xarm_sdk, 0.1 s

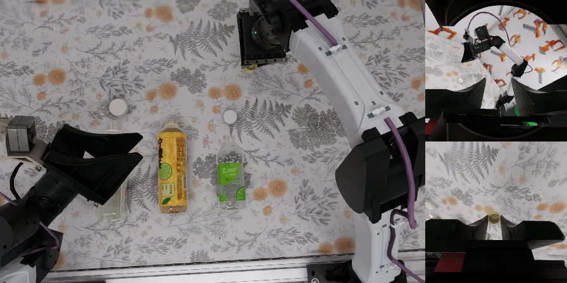R 465 -122 84, 28 18 -94, 8 -98 -17, 29. L 263 96 264, 60 -74 30, -58 -15 80, 66. Camera 166 -17 777, 18 -2 -98, -7 -100 1
right.set_servo_cartesian([464.9, -121.8, 84.5, -170.0, -17.1, 1.9])
right.set_gripper_position(263)
left.set_servo_cartesian([263.2, 96.1, 264.0, 69.5, -31.7, 49.9])
left.set_gripper_position(592)

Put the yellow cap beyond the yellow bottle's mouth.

right.set_servo_cartesian([406.6, -78.8, 159.5, -153.9, -1.6, -8.2])
right.set_gripper_position(0)
left.set_servo_cartesian([263.2, 96.1, 263.7, 69.7, -31.6, 49.8])
left.set_gripper_position(598)
